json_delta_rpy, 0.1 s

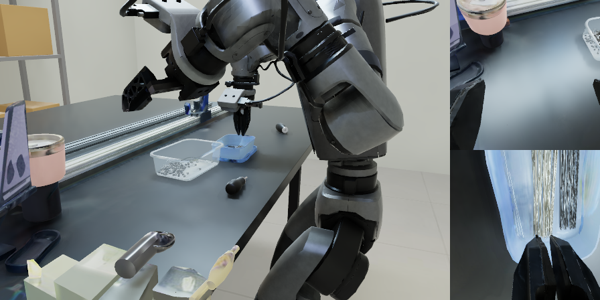R 217 -164 52, 3 0 -100, 100 -7 3, 5. L 163 282 196, 77 -30 -56, -34 -94 3, 80. Camera -97 679 269, 37 -88 -28, -92 -39 0

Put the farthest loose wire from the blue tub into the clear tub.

{"right": {"position": {"x": 0.4, "y": 0.5, "z": -2.6}, "grip": 0.06}}
